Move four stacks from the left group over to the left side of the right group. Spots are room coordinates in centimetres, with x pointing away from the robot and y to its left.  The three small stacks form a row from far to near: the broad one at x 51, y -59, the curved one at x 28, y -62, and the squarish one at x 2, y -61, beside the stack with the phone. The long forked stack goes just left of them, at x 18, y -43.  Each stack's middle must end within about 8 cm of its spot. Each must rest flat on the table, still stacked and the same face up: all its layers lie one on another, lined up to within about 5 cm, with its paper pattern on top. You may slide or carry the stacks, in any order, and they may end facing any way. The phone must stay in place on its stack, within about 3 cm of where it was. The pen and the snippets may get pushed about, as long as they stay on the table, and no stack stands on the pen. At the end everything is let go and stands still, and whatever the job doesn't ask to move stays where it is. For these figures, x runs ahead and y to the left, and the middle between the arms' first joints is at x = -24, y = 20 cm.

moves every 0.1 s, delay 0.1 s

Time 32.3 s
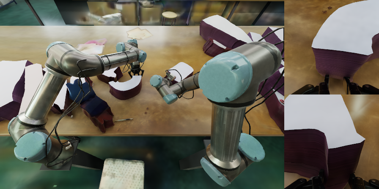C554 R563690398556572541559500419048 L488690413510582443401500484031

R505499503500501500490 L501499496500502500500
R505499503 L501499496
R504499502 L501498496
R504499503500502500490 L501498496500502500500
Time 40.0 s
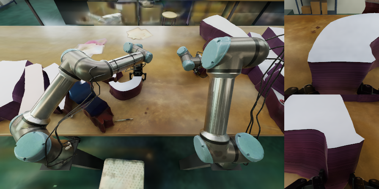C554 R629689441570572499499500400048 L489690402498567425400500503069

R520499514500505500490
R520499514500505500490
R520499514500505500490
R521499514500505500490
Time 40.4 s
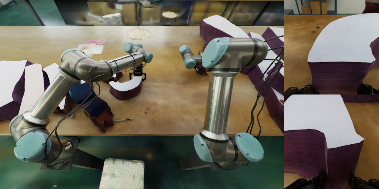C554 R635689444569572496494500400048 L489690402498567425400500503069

R521500514500505500490
R521500514500505500490
R521500515500506500490
R520500514501505500490
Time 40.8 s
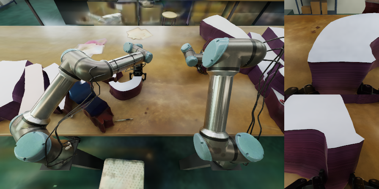C554 R640689447569572493490500400048 L489690402498567425400500503069

R520500514501505500490
R520499514501505500490
R520499514500505500490
R521499514500505500490
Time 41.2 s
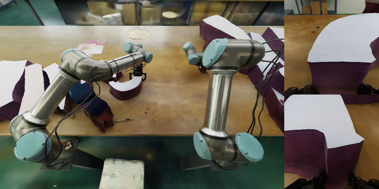C554 R644689450569572491487500401048 L489690402498567425400500503069

R521499514500506500490
R521500514500506500490
R521500514500506500490
R520500514500505500490
